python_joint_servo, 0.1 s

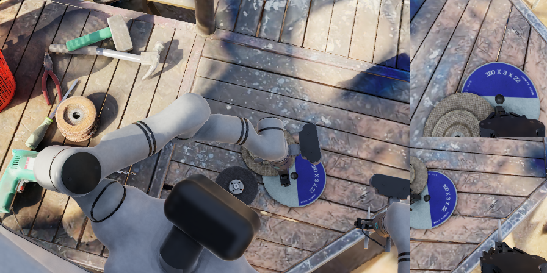R joints 33 83 -114 -75 -119 -75 178, 370 -299 63, 14 6 -99, 42 -91 0, 9. L joints -83 -120 149 31 98 49 -183, 384 -50 16, 16 -19 -97, -77 -64 0, 0. Camera -74 -106 1360, 29 21 -93, 58 -81 0
right.servo_j([0.571, 1.441, -1.998, -1.304, -2.083, -1.315, 3.111])
right.gripper.move(0.009)
left.servo_j([-1.441, -2.100, 2.600, 0.537, 1.716, 0.862, -3.199])
left.gripper.move(0.000)

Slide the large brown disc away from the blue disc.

right.gripper.move(0.000)
left.servo_j([-1.401, -2.056, 2.597, 0.541, 1.705, 0.874, -3.182])
